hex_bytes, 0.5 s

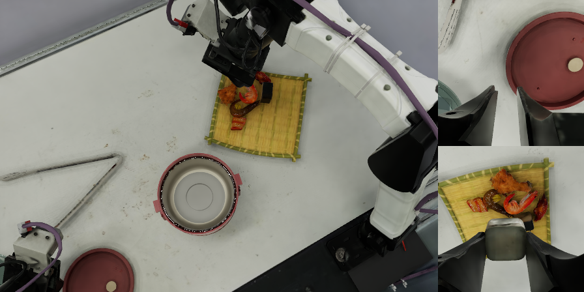R 51 611 327, -30 94 15, 37 -3 93, 40. L -311 699 -74, 13 90 41, 96 -1 -27, 22. Camera 775, 1 96 27, 100 -1 0

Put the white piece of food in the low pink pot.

95343F5AA8A689661B9E48017FD803800800800C14
